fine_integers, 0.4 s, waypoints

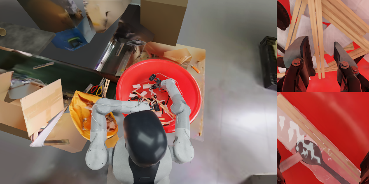R 695 -174 7, 51 47 -72, 72 -69 6, 122. L 375 -76 33, 24 -13 -96, -96 -20 -21, 32. Camera -103 20 1257, 50 -3 -87, -6 -100 0
69480,-17361,749,-24778,-10877,-10385,12212,37456,-7621,3265,-23503,19530,-4143,3224

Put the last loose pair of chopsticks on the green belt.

69401,-17397,362,-24813,-10905,-10305,12180,37685,-7577,3367,-23561,19464,-4206,0
